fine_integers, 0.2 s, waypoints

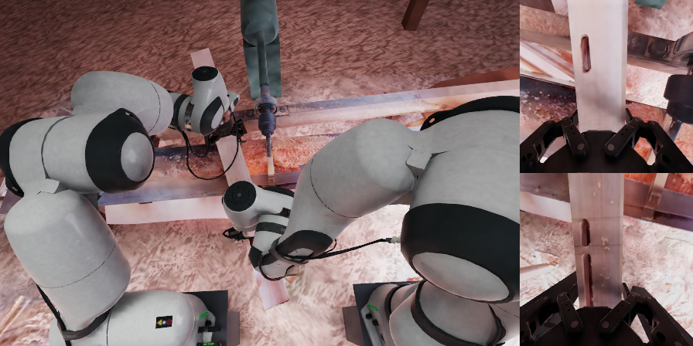R 232 78 29, 3 0 -100, 25 -97 0, 89. L 583 170 31, 2 1 -100, 24 -97 -1, 90. Camera 3 -1 910, 45 6 -89, -4 -100 -9
23247,7831,2892,-31164,-3943,-434,8932,58337,17028,3069,-31112,-3787,-288,8960

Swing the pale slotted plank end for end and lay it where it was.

21909,6566,5910,-31201,-3927,-98,8960,57454,17214,6510,-31166,-4035,-93,8959
